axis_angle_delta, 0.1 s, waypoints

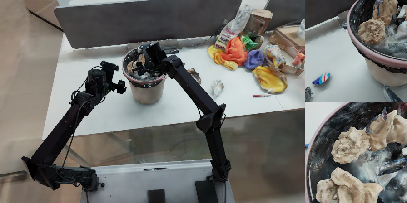R 458 26 294, 59 42 -69, 37 -90 -24, 45. L 394 170 303, 84 -19 -51, -30 -94 -15, 76. Camera -158 13 957, 54 -2 -84, -7 -100 -1

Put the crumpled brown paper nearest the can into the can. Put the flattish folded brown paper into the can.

right position: 1.4 1.0 -5.0; rotation: -0.49 0.87 0.01 4.8; gripper: 0.0
left position: -5.5 5.5 -1.7; rotation: -0.51 -0.12 0.85 9.9; gripper: 8.4
